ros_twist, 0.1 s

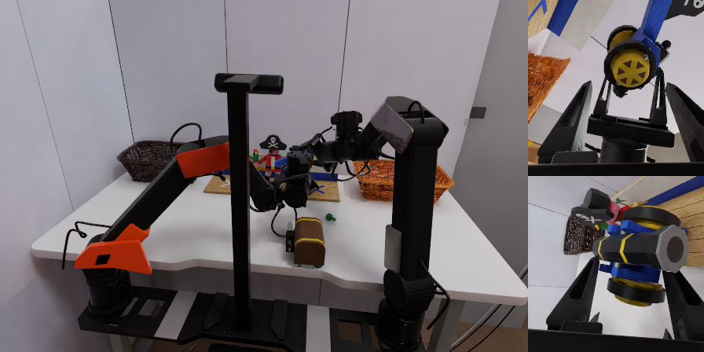R 403 -112 169, 68 63 -36, 10 -58 -81, 58. L 338 -103 149, 100 -4 -5, 6 64 77, 69. Camera -556 -117 520, 90 13 -41, 14 -99 1

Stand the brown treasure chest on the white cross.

right_twist: {linear: {x: 0.032, y: -0.122, z: -0.050}, angular: {x: 0.03, y: -0.10, z: -0.27}}
right_gripper: {position: 0.018}
left_twist: {linear: {x: -0.011, y: -0.005, z: -0.001}, angular: {x: 0.00, y: 0.00, z: 0.00}}
left_gripper: {position: 0.069}
